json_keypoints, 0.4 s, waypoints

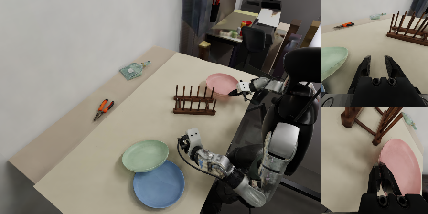R 253 -250 44, 76 24 -61, 61 -60 52, 3. L 316 143 52, 81 -47 -36, -50 -86 0, 30. Camera 93 643 753, 40 -60 -69, -83 -56 0
{"right": {"points": [161.8, -278.5, 116.8, 245.4, -242.8, 37.7, 259.6, -256.9, 49.8]}, "left": {"points": [219.1, 198.9, 95.5, 303.5, 121.4, 52.1, 328.4, 164.2, 52.3]}}

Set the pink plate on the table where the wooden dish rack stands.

{"right": {"points": [151.0, -301.9, 183.8, 240.0, -249.6, 121.7, 252.0, -257.4, 135.7]}, "left": {"points": [276.5, 202.1, 161.8, 357.2, 115.6, 131.5, 380.2, 153.5, 119.4]}}
